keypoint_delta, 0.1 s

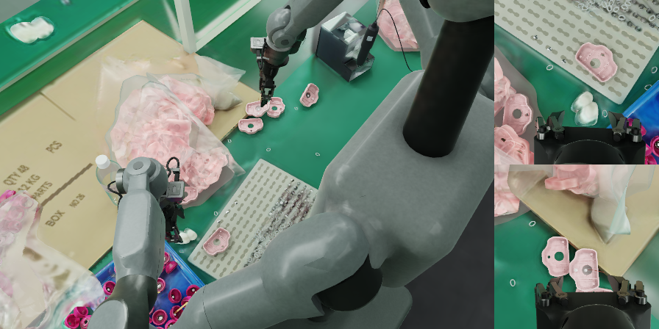R 43 1010 875, -17 98 4, -4 -4 100, 73. L -187 1034 413, 17 99 1, 2 0 -100, 73. Camera 1108, 0 86 52, 100 0 0

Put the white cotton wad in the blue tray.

R498509500499499494499499503 L505506501487502494489503503
